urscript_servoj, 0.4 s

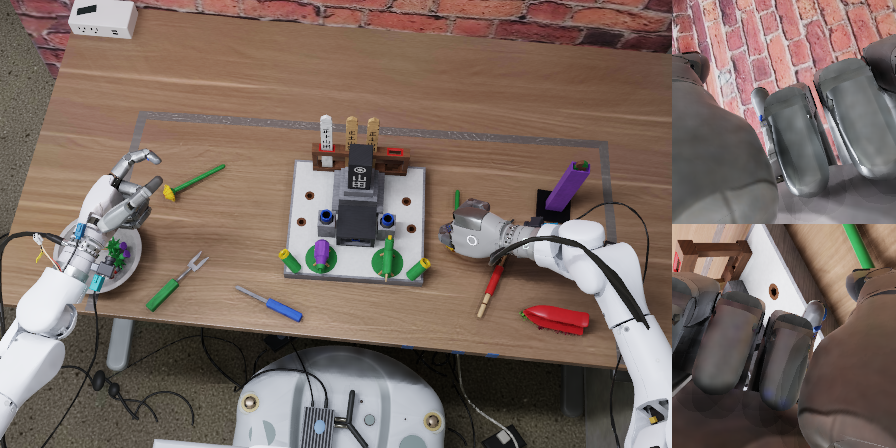R joints -35 -62 -28 -100 -116 45 -36, 537 -207 78, 60 3 -80, -7 -99 -9, 24, tips -24 -147 238, -21 -179 239, -2 -142 143, 18 -144 136, 36 -150 126. L joints 103 67 -17 -108 -67 -28 -9, 482 332 318, 37 -91 17, 89 30 -35, 38, tips -49 140 233, -47 185 233, -14 143 136, 7 145 130, 26 151 122. Camera -9 -10 1352, 38 4 -92, 10 -100 0
servoj([-0.6127, -1.0740, -0.4806, -1.7467, -2.0304, 0.7786, -0.6320]) # right
rq_move(189) # right
set_thumb([-0.024, -0.147, 0.238]) # right
set_index([-0.021, -0.179, 0.239]) # right
set_middle([-0.002, -0.142, 0.143]) # right
set_ring([0.018, -0.144, 0.136]) # right
set_little([0.036, -0.150, 0.126]) # right
servoj([1.7915, 1.1717, -0.2992, -1.8826, -1.1646, -0.4839, -0.1518]) # left
rq_move(153) # left
set_thumb([-0.049, 0.140, 0.233]) # left
set_index([-0.047, 0.185, 0.233]) # left
set_middle([-0.014, 0.143, 0.136]) # left
set_ring([0.007, 0.145, 0.130]) # left
set_little([0.026, 0.151, 0.122]) # left

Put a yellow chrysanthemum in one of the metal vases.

servoj([-0.5947, -1.0518, -0.5318, -1.7532, -2.1010, 0.7704, -0.6183]) # right
rq_move(192) # right
servoj([1.7759, 1.1550, -0.2996, -1.8831, -1.1568, -0.4714, -0.1596]) # left
rq_move(147) # left
set_thumb([-0.048, 0.140, 0.232]) # left
set_index([-0.047, 0.184, 0.233]) # left
set_little([0.026, 0.152, 0.122]) # left
